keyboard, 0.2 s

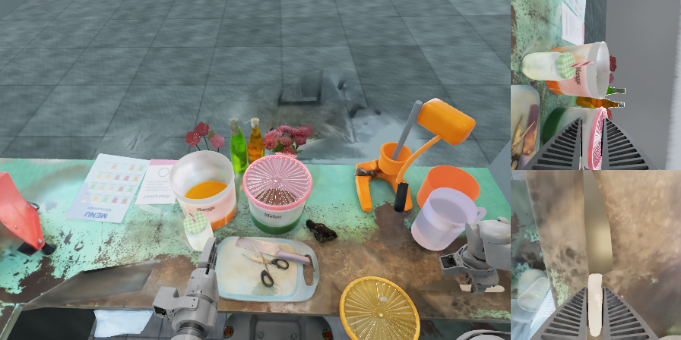R 645 989 371, 34 94 -2, 5 0 100, 21. L -136 766 401, 6 31 95, -1 -95 31, 29. Camera 1036, -2 75 66, 100 3 0

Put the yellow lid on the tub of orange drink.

R> r2 s2 l1 x21 L> f1 s1
